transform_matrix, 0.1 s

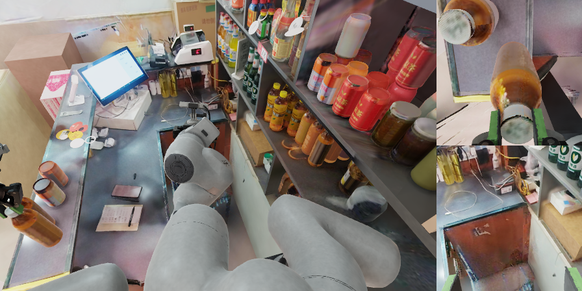R 487 -89 567, 85 -28 -45, -32 -95 0, 88. L 304 464 556, 2 -3 -100, 2 -100 3, 30. Camera -129 6 1144, 65 -18 -74, -26 -97 0
right matrix: 0.427 -0.316 0.847 0.487 -0.141 -0.949 -0.283 -0.089 0.893 0.002 -0.450 0.567; gripper: 0.088
left matrix: 1.000 0.016 0.017 0.304 0.016 -0.999 -0.029 0.464 0.016 0.030 -0.999 0.556; gripper: 0.030

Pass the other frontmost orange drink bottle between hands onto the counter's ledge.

right matrix: 0.434 -0.312 0.845 0.487 -0.145 -0.950 -0.277 -0.088 0.889 -0.002 -0.457 0.563
left matrix: 1.000 -0.001 0.002 0.303 -0.001 -1.000 0.003 0.502 0.002 -0.003 -1.000 0.535; gripper: 0.009
